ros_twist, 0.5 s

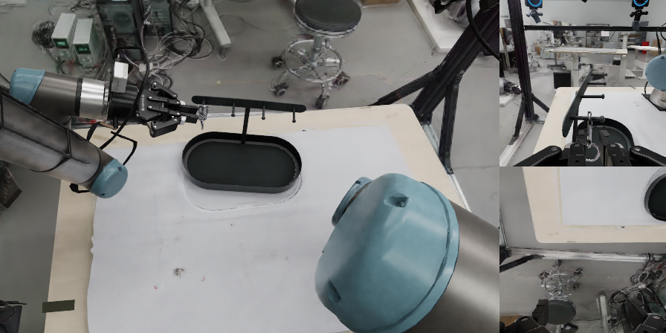R 377 -495 412, 47 1 -88, -1 100 0, 87. L 384 -13 168, -3 -95 -31, -100 3 0, 19. Camera -112 3 760, 50 -17 -85, -17 -98 9

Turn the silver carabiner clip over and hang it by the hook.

right_twist: {linear: {x: 0.000, y: 0.000, z: 0.000}, angular: {x: 0.00, y: 0.00, z: 0.00}}
right_gripper: {position: 0.087}
left_twist: {linear: {x: -0.002, y: 0.044, z: 0.027}, angular: {x: 0.00, y: 0.00, z: 0.00}}
left_gripper: {position: 0.030}
